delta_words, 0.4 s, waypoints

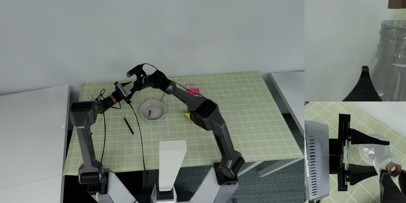R -106 760 635, -47 74 48, 71 1 70, 15. L -142 826 672, 70 11 70, 53 58 -62, 49. Camera 930, -2 82 56, 100 3 0

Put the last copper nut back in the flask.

R right 1 down 7 away 2 tipaway 0 close 5 L right 0 tipaway 0 close 5
